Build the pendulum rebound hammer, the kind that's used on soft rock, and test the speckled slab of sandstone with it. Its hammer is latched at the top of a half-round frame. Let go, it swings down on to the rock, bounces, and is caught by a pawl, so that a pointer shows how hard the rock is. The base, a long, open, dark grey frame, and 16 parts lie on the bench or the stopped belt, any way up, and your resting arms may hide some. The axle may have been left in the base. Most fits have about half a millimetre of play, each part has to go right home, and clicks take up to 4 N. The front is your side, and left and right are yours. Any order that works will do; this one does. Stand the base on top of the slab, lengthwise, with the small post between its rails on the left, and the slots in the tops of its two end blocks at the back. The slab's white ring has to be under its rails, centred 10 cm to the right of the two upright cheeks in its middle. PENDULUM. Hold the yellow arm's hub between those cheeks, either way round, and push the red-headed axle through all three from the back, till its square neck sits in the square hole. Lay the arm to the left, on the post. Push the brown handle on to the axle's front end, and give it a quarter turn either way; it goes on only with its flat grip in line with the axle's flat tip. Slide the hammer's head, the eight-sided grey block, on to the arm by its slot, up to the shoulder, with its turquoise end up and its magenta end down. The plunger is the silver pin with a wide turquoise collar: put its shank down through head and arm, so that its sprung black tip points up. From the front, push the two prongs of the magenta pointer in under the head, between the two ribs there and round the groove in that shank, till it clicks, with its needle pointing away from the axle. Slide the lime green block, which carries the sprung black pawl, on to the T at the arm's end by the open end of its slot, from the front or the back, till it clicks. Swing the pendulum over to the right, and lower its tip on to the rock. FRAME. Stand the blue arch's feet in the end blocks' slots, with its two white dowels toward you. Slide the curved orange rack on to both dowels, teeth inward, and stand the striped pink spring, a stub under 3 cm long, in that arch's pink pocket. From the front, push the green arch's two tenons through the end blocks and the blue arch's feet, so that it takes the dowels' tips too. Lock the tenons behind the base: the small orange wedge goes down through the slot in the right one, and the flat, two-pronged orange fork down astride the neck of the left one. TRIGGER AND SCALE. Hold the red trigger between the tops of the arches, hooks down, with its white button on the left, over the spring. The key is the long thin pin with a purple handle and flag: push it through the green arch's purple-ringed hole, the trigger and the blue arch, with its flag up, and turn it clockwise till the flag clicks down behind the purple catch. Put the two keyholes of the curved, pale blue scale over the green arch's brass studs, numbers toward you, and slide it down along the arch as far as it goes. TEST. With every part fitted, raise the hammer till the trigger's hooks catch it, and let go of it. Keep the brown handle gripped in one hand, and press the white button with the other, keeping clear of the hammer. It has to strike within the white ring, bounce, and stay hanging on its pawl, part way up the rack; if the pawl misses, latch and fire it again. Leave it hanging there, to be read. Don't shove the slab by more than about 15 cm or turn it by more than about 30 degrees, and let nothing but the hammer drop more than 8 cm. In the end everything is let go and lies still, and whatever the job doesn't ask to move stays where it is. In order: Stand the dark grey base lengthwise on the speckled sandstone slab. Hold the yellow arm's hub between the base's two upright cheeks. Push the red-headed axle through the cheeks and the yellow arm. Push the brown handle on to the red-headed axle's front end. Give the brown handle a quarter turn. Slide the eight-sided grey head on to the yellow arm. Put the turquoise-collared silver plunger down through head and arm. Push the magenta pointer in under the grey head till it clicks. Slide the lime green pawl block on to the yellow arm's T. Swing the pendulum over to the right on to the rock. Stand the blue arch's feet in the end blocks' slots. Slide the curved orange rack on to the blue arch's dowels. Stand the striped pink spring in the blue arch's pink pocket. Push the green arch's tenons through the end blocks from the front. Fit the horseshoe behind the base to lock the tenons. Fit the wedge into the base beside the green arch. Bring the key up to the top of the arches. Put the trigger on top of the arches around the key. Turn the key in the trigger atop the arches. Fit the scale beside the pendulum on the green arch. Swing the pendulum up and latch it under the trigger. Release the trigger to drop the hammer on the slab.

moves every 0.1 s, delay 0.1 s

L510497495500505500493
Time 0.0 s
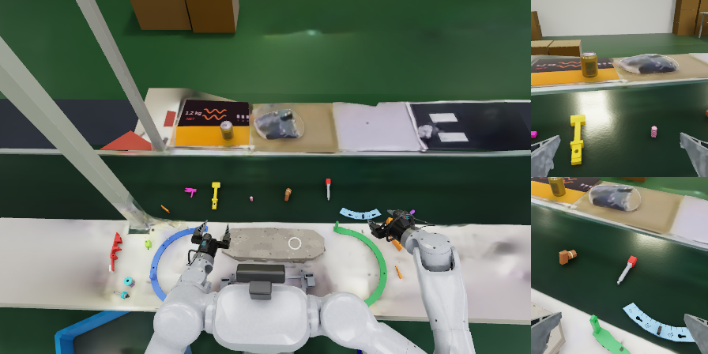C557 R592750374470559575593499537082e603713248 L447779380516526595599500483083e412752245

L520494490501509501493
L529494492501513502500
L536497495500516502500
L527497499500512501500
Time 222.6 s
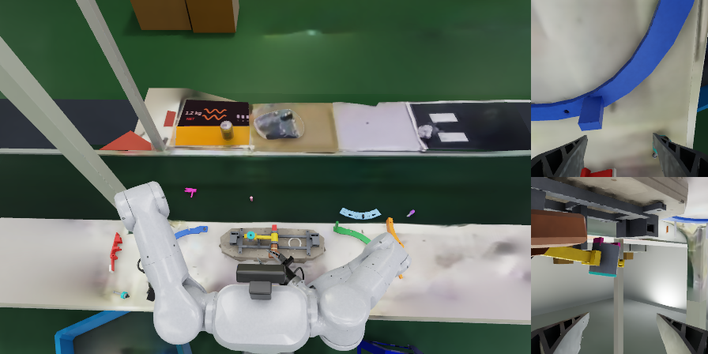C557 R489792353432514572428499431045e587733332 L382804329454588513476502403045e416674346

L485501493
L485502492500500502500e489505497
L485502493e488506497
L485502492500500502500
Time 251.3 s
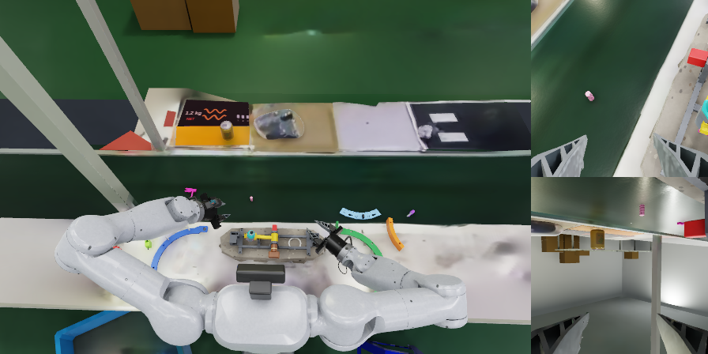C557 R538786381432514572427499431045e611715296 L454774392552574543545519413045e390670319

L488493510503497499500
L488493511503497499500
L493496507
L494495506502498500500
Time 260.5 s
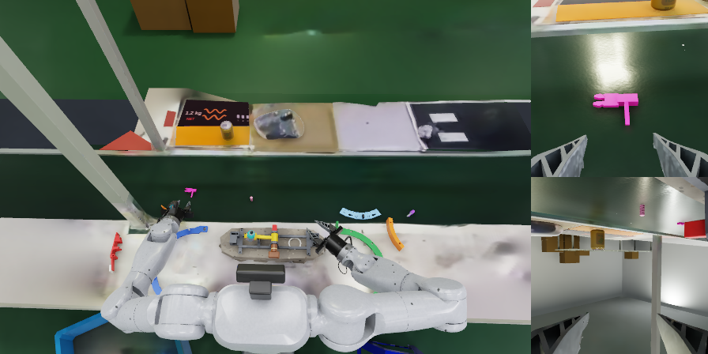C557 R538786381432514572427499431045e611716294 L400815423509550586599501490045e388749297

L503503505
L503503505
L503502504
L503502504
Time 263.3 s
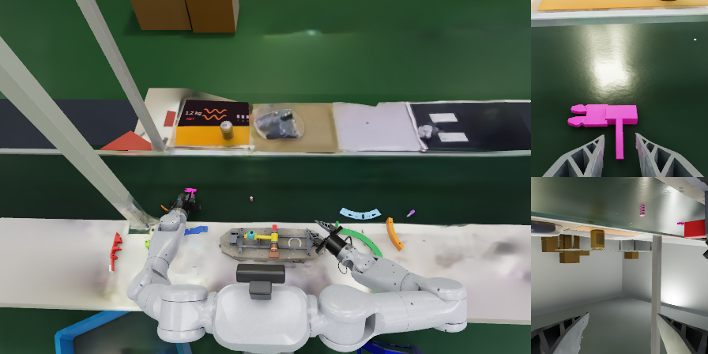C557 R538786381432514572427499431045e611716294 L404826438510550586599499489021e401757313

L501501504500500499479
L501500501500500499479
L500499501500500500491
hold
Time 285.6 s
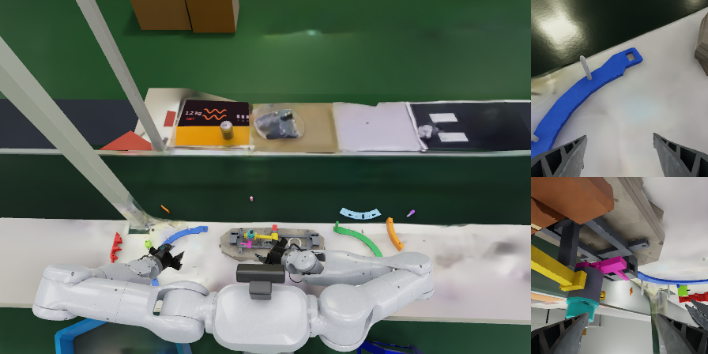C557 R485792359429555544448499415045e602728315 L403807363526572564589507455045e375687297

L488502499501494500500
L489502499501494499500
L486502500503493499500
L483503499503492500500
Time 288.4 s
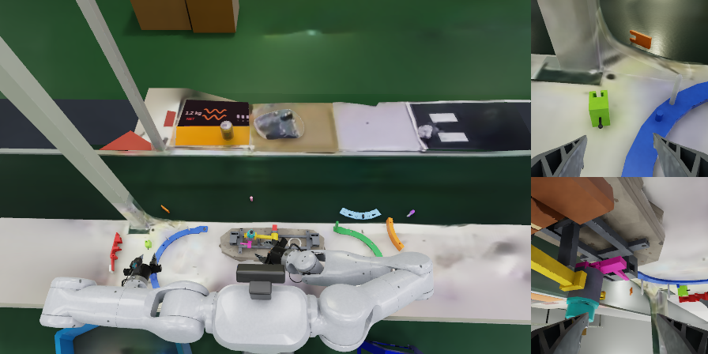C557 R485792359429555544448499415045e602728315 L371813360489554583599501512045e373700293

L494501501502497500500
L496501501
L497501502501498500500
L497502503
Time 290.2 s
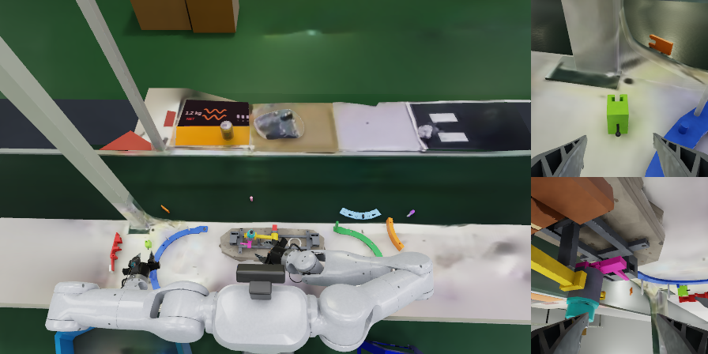C557 R485792359429555544448499415045e602728315 L367815363483551585598500519045e372706292

hold
hold
L499504505501499500490
L498508510501499500490
L498510514500500499494
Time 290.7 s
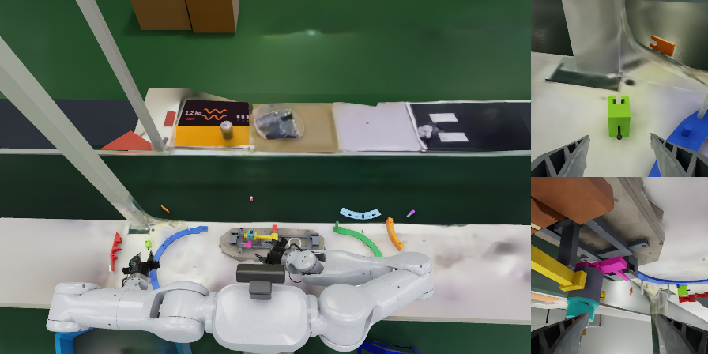C557 R485792359429555544448499415045e602728315 L367817365483550585598500520037e372708292

L498509515
L497507514
L499504509
L499503507
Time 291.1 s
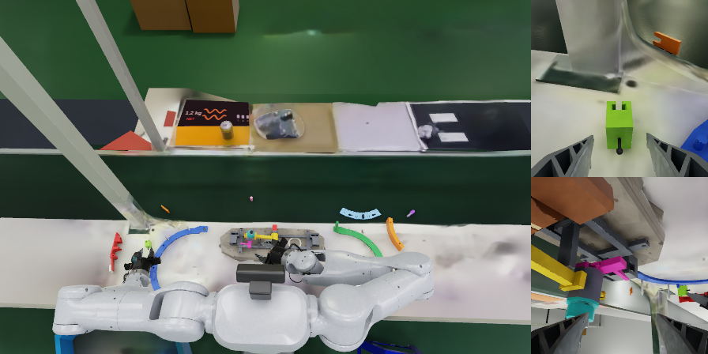C557 R485792359429555544448499415045e602728315 L366820370483551585598499520036e373712291

L499504507
L499504507
L500503507
L500503506
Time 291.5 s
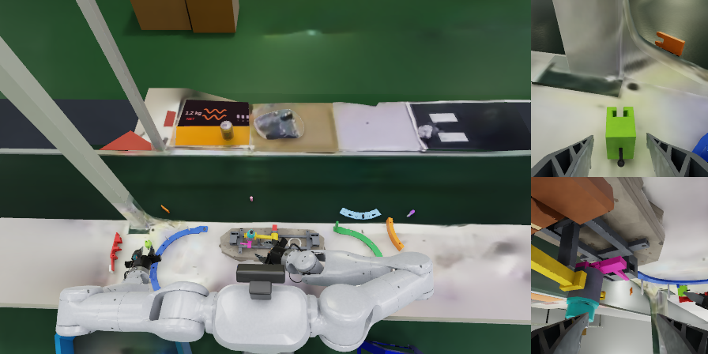C557 R485792359429555544448499415045e602728315 L365821373483551585598499520036e373715291

L500503506
L500503506
L500502504501500500464
L500501501501500500464
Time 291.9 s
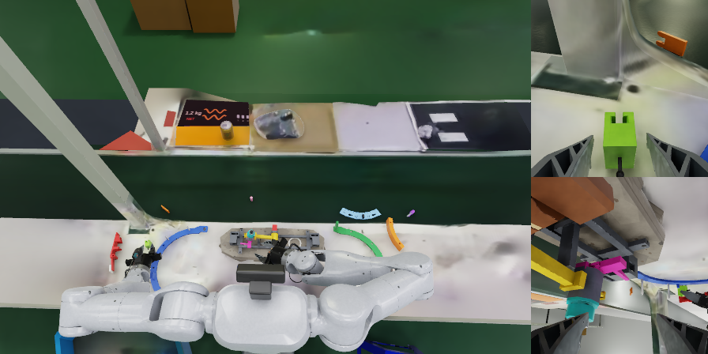C557 R485792359429555544448499415045e602728315 L365822375483550585598499520022e373716291

L501500500500500500478
L501500500500500500481
L501500499500500500481
L500500499500500500481
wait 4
R501497500502499497500 L500496500
R502494499505499493500 L500492500
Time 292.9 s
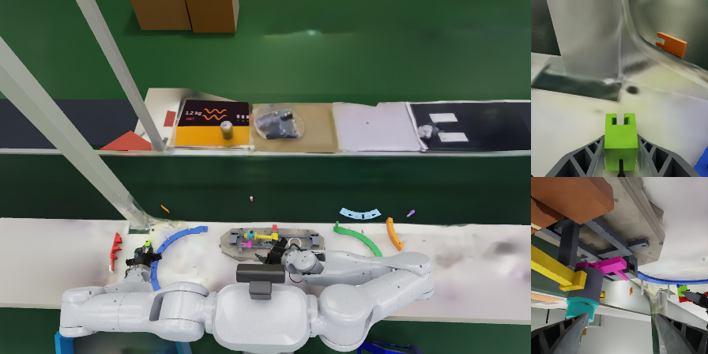C557 R485792359429556544448501415045e601728316 L365822375483550585598499520020e373716291

R499492501507498491500 L502489502500502502490
R494494501506497491500 L504488505500504503490
R493494502507498491500 L505487506499504503490
R494495501505498495500 L502490505500503502490
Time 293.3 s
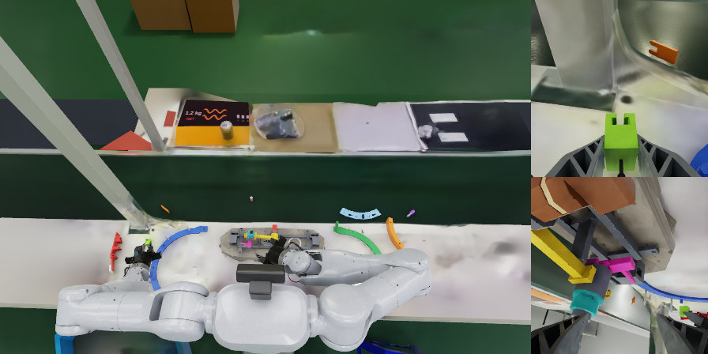C557 R485790360437561548450516415045e599729319 L366818376485550585599502516020e373712291

R492495501503498495500 L504491507500505502490
R494497504504498493500 L506491509500507504490
R490494504505497493500 L507489511500508505490
R491495504505498493500 L507489511500508504490
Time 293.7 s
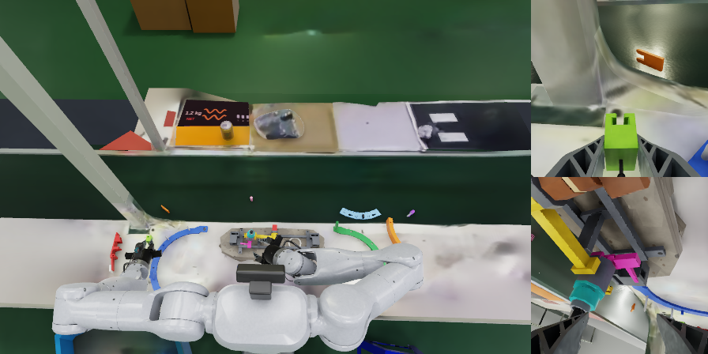C557 R483790361442564550455525414045e596730324 L369815378490550586600507507020e373710292

R492496502503499496500 L504492508501505502490
R493497502503498496500 L505493508501504503490
R494497504503498494500 L508494509500506504490
R493496505504498493500 L509492512501507504490
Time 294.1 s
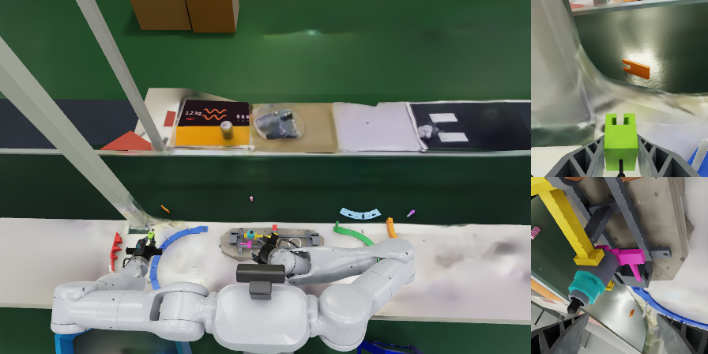C557 R481789361446567551459532415045e592732328 L371812381495550586599512499020e372708292

R492496505504498494500 L509492513501507504490
R492497504503498495500 L507494511500506503490
R493497504503498494500e485493518 L507493511501506503490
R493496504504498493500e483490521 L507493511501507504490
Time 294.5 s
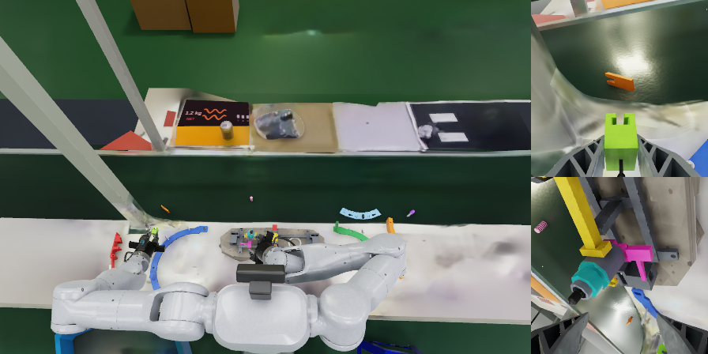C557 R479788363451569553464539415045e586732333 L375810385501549587598517489020e372708292

R492495505505497493500 L508493512501507505490
R491496505504497493500 L509492512501507505490
R493498504502498494500 L508493510501505503490
R492496504503498494500e480483520 L509494509502506503490
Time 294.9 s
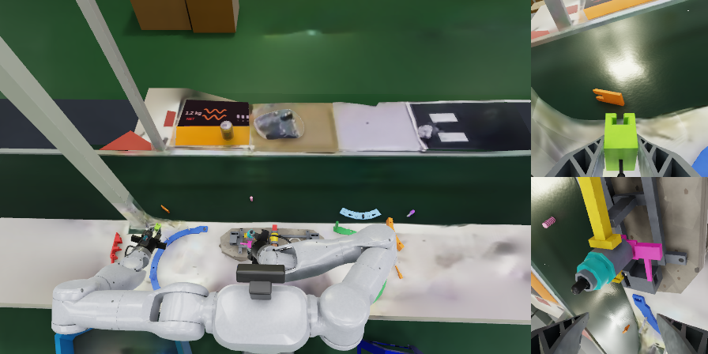C557 R476787364456571555471546416045e580729340 L378807389506549587595523481020e372708292

R493497505503498493500e477477523 L511494509502507504490
R492495507505497492500 L512495509501507504490
R492495506504497492500 L512494510501507504490
R493497503502498494500e481482515 L510495508502505503490
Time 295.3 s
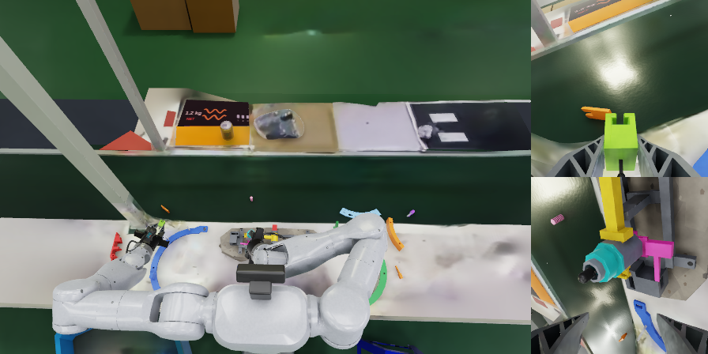C557 R474787366463574556479552418045e572724346 L382806392512548587591529471020e372708293

R493496504502498496500e481475515 L511495506502505503490
R495496505503497495500 L513496504502507503490
R495496505503498495500 L514495505502507504490
R496498503502499495500e481479510 L514496505502507504490
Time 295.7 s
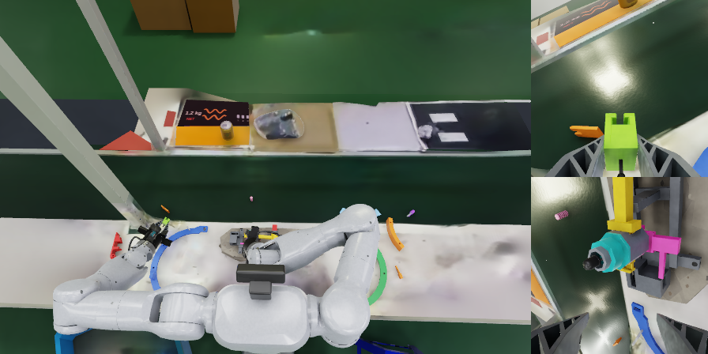C557 R473786367467575557484556418045e566717351 L387804393517547587587535464020e373709293

R496498502502499497500e481473510 L512496505502505503490
R497496504503498498500 L512497504502505503490
R499498503 L514497503502506503490
Re492481504 L515497503502507503490
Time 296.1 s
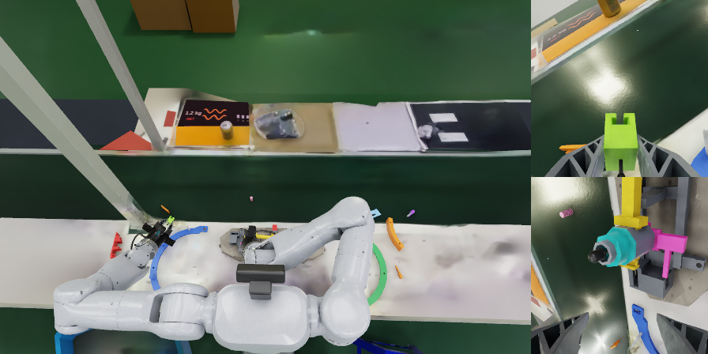C557 R471785367468575558487557419045e561711353 L392803394523546586581540457020e373710293

Re489477504 L515497503502507504490
R500498502 L513497503502505503490
L513496503503505503490
L514496503503506504490
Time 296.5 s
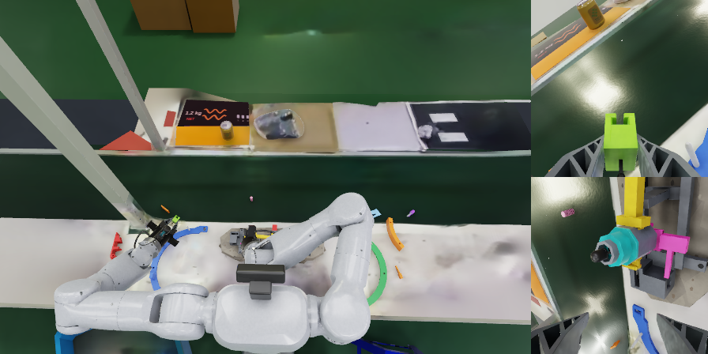C557 R471785367468575558487558419045e558706354 L398802395528545585575545452020e373711293

Re490480502 L515497503503506503490
Re489478503 L515496504503506503490
R500498502 L513497503503506503490
L513496503503506503490
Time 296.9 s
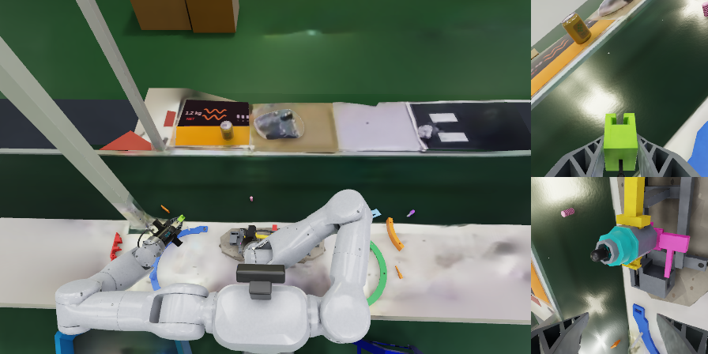C557 R471785368468575558487558419045e557703354 L404802395533543584568551447020e373712293

L514497503503506503490
L515496504503506504490
Re493488501 L516496503503506504490
Re493488501 L514496503503505503490
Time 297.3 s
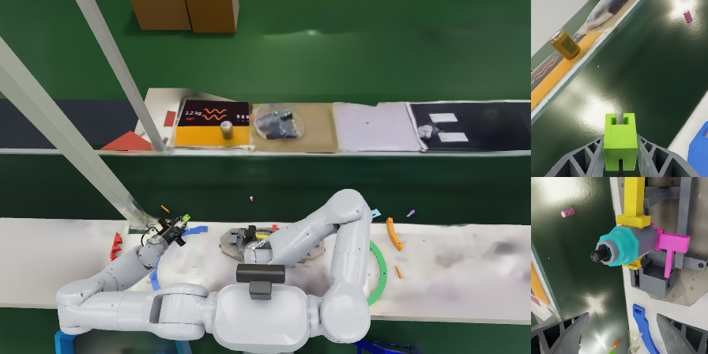C557 R471785367468575558487557419045e556702355 L409801396539542582559557443020e373713293

L513497503504505502490
L514496503504506503490
L514496503504506503490
L515496504504506503490
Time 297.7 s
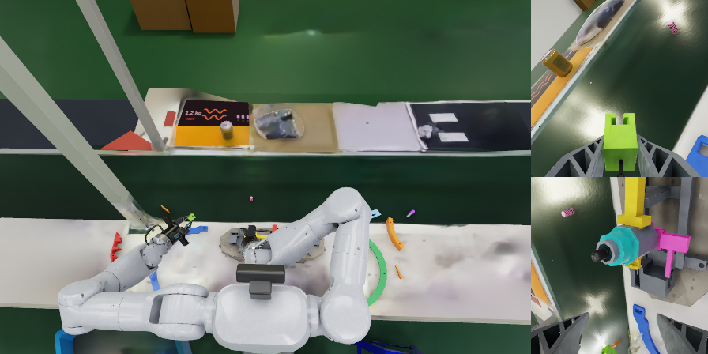C557 R471785368468575558487558419045e555700355 L415800396543540581552562441020e373715293

L514497503503505503490
L513497503504505503490
L514496503504506503490
L515496503504506503490
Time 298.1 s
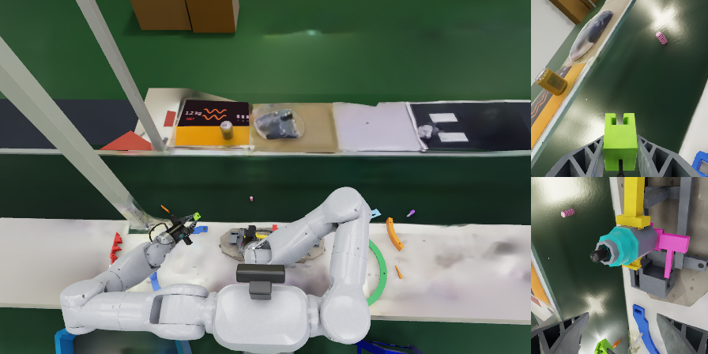C557 R471785368468575558487557419045e555699355 L420799397548538579544567440020e374717294

Re497495500 L514496504504506503490
Re497495500 L513497503504505503490
L513497503504505503490
L514496503504505503490
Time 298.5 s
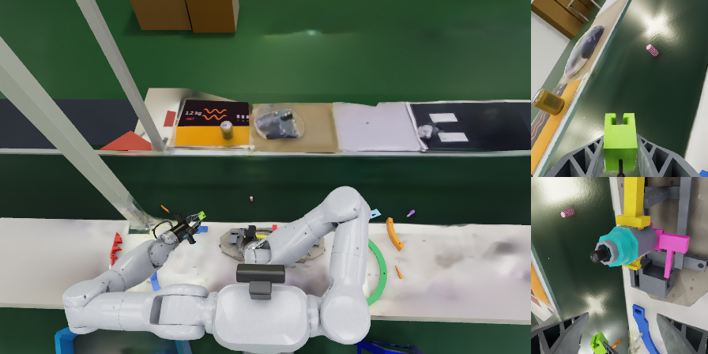C557 R471785368468575558487557419045e554698355 L426798397553537576535572441020e374720294

L515496504505506503490
L515496503505506503490
L513497503504505502490
L513496503504505502490
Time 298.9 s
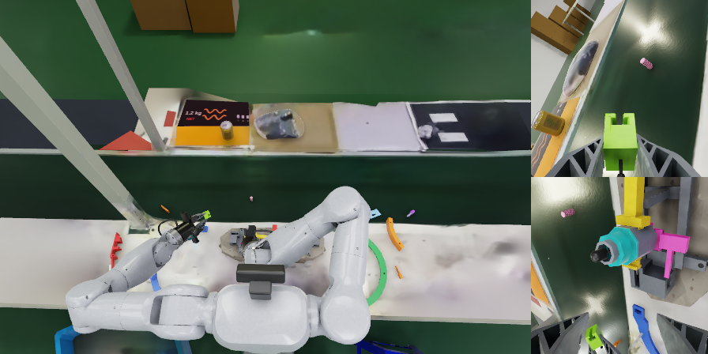C557 R471785368468575558487557419045e554698355 L432797398558535574527577443020e375722295

L514496503505505502490
L514496503505506503490
L515497504505506503490
L512496504505505502490
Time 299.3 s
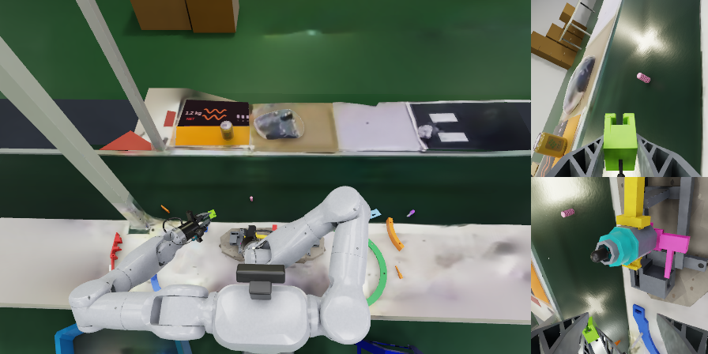C557 R471785368468575558487557419045e554698355 L437796399562533571519582446020e376725296

L513496503505504502490
L513497503505505503490
L515496503505505502490
L514496504505505502490e504512500
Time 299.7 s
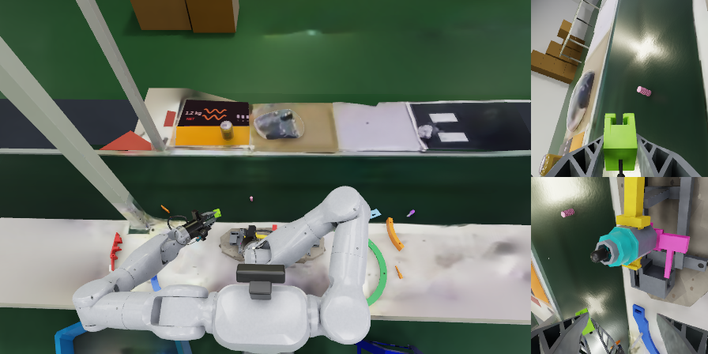C557 R471785368468575558487557419045e554698355 L443796399566530568512586450020e377728296

L513496503505505502490e504512500
L512498502505504502490
L513499501505505502490
L515498501506505502490
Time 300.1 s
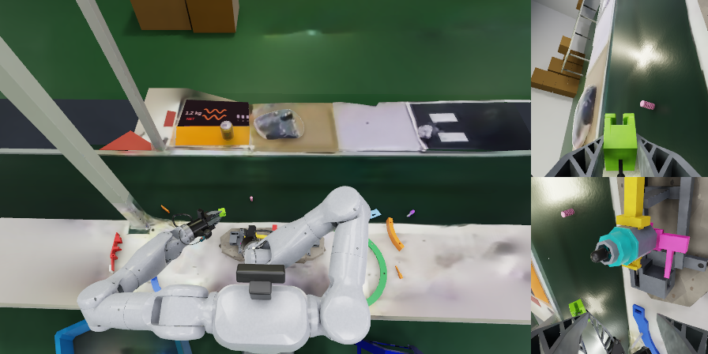C557 R471785368468575558487557419045e554698355 L448795399571528565505590456020e378732297

L515497501506505502490
L511499501504504502490
L510499499505504502490
L512501496506505502490
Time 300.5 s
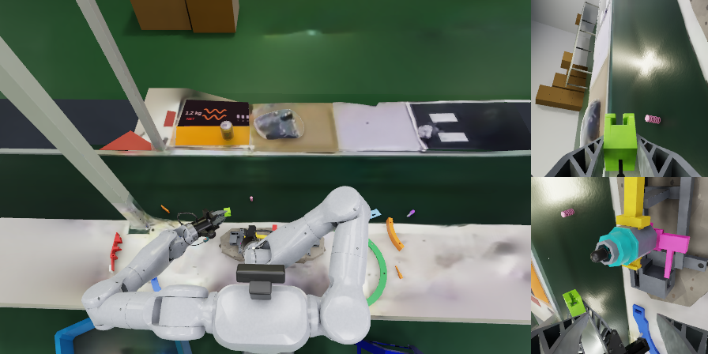C557 R471785368468575558487557419045e554698355 L453794399574526562499593463020e379735298

L514502494506506502490
L514501495507506502490
L509500498504504501490
L508502496504503501490
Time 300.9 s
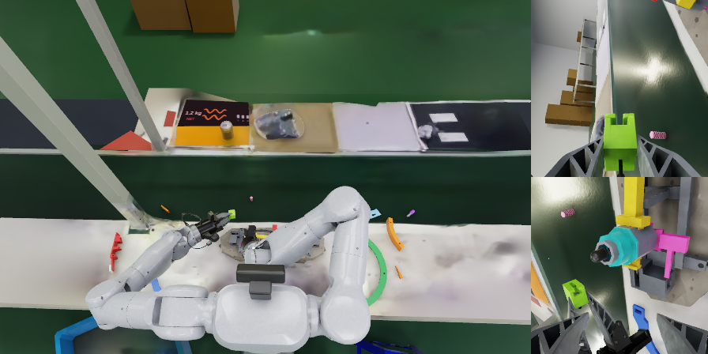C557 R471785368468575558487557419045e554698355 L458795397578523558494595471020e381737299

L509503493506504502490
L511505490506505501490
L510505491505505501490
L508504493504504501490
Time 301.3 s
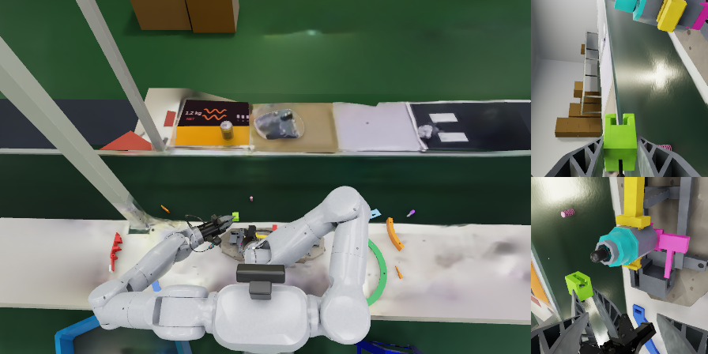C557 R471785368468575558487557419045e554698355 L462796393581520554490597480020e382739299

L507503493504503501490
L507503493504503501490
L507504493504503501490
L506503495504502501490
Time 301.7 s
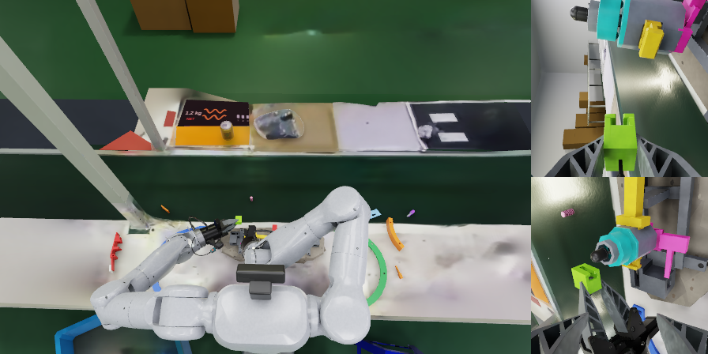C557 R471785368468575558487557419045e554698355 L465797390584518551487598487020e382740299

L505503495503502501490
L505503495503502501490
L504503496503502500490
L504503496502501500490
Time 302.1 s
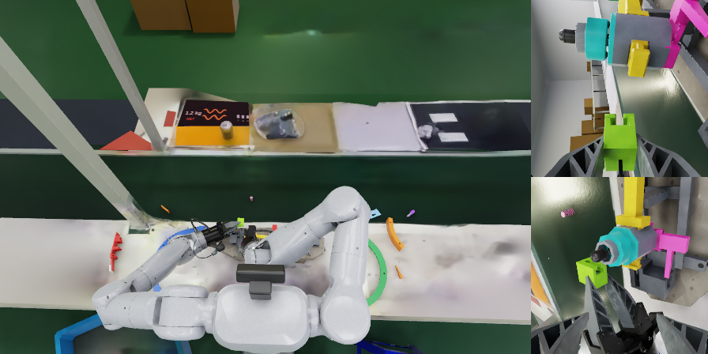C557 R471785368468575558487557419045e554698355 L467797389585516550486599492020e383741299

L503503496502501501490
L503501497
L503501498501501500490
L504501497502502500490
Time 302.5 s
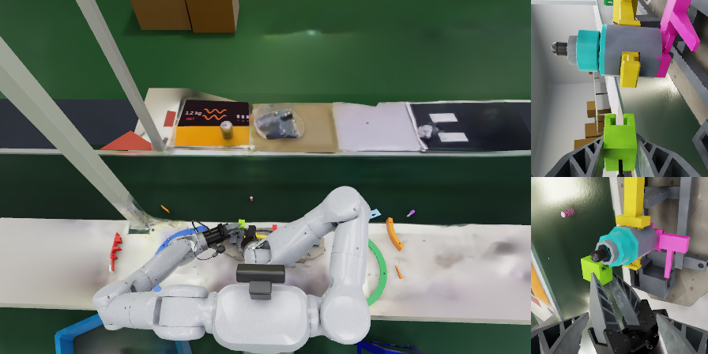C557 R471785368468575558487557419045e554698355 L468798387586516549485599494020e383742299

L504502497
L503501498502501500490
L503501497503501500490
L503502497503501501490
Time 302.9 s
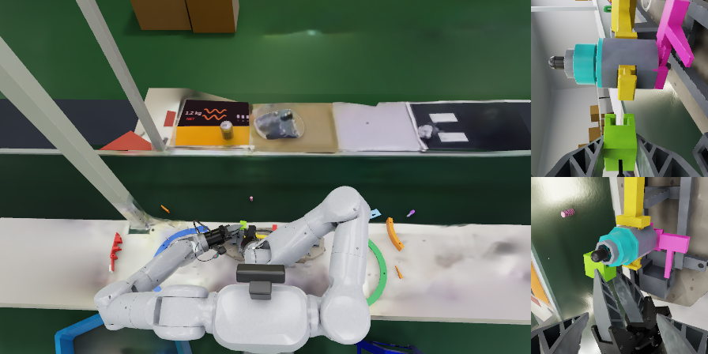C557 R471785368468575558487557419045e554698355 L469798386587515547485599498020e384742299

L504503497502502501490
L504502497
L503501498502501500490
hold
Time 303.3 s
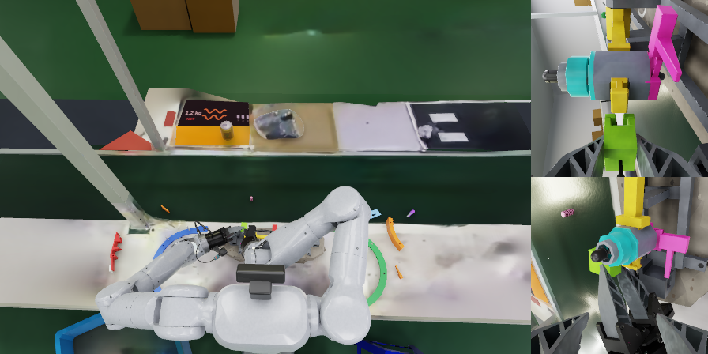C557 R471785368468575558487557419045e554698355 L471799384588514546483599501020e384743299

hold
hold
hold
L499500498
L499500496
